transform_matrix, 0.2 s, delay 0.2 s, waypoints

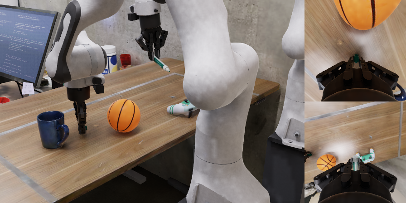R 503 -77 232, -6 -12 -99, -24 -96 13, 16. L 555 236 28, -1 0 -100, -87 50 1, 16. Camera -409 920 579, 63 -68 -37, -73 -68 0
right matrix: 0.969 -0.242 -0.056 0.503 -0.248 -0.962 -0.119 -0.077 -0.025 0.129 -0.991 0.232; gripper: 0.016
left matrix: -0.497 -0.867 -0.014 0.555 -0.868 0.497 -0.001 0.236 0.008 0.012 -1.000 0.028; gripper: 0.016

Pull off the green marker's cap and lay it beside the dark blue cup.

right matrix: 0.884 0.453 0.117 0.499 0.455 -0.890 0.013 -0.075 0.110 0.041 -0.993 0.243; gripper: 0.000
left matrix: -0.495 -0.869 -0.006 0.566 -0.869 0.495 0.001 0.233 0.002 0.006 -1.000 0.019; gripper: 0.034
